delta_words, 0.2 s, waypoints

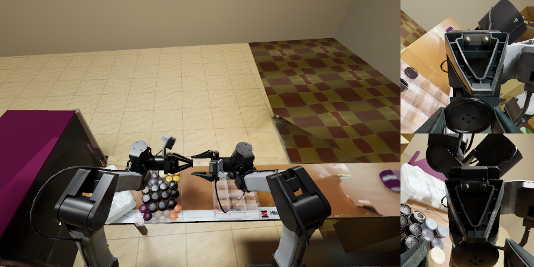R -13 631 385, -100 1 -3, -3 -69 72, 60. L -34 632 398, 100 1 1, 1 -72 -69, 35. Camera 815, 1 76 65, 100 -1 0

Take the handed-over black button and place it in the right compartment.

R left 1 up 1 away 8 tipaway 1 cw 1 tipleft 1 open 1 L right 0 tipaway 0 close 3
